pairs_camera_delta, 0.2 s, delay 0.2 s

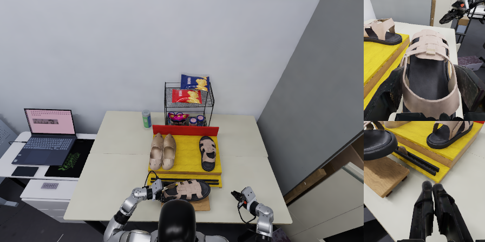R 270 372 929, -57 -21 80, 79 -43 45, 0. L -43 347 906, 94 1 33, 24 69 -69, 63. Camera 1065, 3 -67 -74

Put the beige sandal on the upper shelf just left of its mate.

R: position x=+0 y=+0 z=+0 rotation rx=+0.1 ry=+0.0 rz=+0.0 | L: position x=+7 y=-38 z=-24 rotation rx=+2.6 ry=-3.4 rz=-10.6 grip=-41
